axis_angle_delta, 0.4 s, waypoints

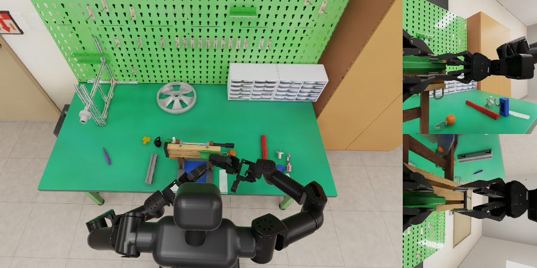R 438 -55 267, 30 96 -1, 0 1 100, 29. L 383 -18 266, 68 -73 3, 3 -2 -100, 34. Camera -151 -29 1428, 54 2 -84, 4 -100 0

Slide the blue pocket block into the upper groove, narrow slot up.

right position: -0.6 -2.2 0.1; rotation: 0.02 -0.88 -0.47 0.1; gripper: 3.0
left position: 0.0 0.0 0.0; gripper: 3.4
